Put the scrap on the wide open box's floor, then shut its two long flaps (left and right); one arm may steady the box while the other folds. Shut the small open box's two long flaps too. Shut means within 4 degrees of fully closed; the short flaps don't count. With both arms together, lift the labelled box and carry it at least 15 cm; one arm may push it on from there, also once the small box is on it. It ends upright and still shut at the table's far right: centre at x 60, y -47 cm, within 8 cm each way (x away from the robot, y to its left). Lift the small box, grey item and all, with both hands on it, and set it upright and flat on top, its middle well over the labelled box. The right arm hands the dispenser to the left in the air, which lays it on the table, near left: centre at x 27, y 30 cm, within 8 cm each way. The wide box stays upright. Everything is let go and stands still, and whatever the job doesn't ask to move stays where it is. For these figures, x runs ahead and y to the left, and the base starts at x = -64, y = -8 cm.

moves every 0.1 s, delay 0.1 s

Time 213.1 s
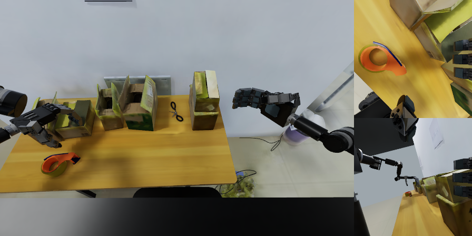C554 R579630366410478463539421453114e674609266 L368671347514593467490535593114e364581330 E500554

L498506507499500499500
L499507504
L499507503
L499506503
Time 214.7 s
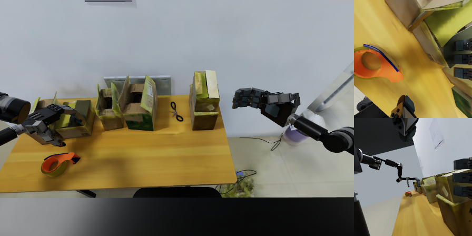C554 R579630366410478463539421453114e674609266 L368677352516593466491536593114e364586328 E500554

L500503500
L500504500
L499504500
L499504499
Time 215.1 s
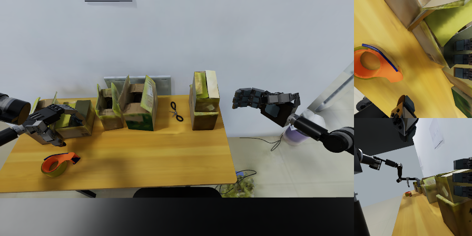C554 R579630366410478463539421453114e674609266 L368678352516593466491536593114e364587328 E500554

L499504499
L499504500
L499503500
L499502500
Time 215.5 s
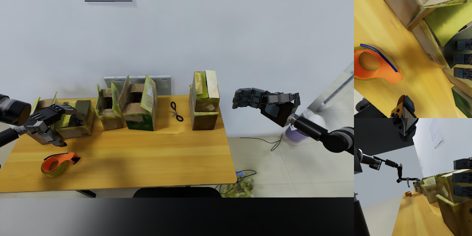C554 R579630366410478463539421453114e674609266 L368678352517593466491535593114e364587328 E500554

L499502500
L499502499
L499502499
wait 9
L499495500
L500489500
L501487500
L501489500
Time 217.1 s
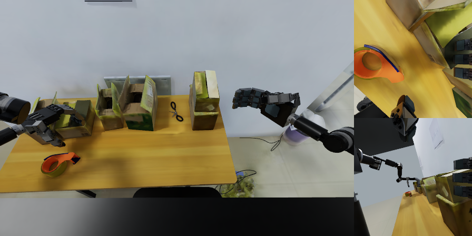C554 R579630366410478463539421453114e674609266 L367677352515593466490536593114e364586328 E500554

L502489498
L503488496
L504487495
L503491497
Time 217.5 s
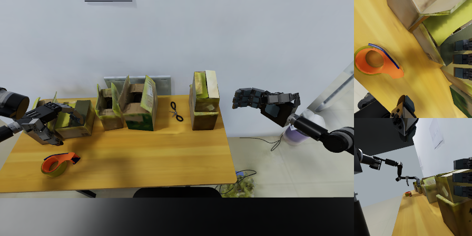C554 R579630366410478463539421453114e674609266 L368672350515593466490536593114e365582330 E500554

L504494494
L505494490
L506494489
L506494489e509506502
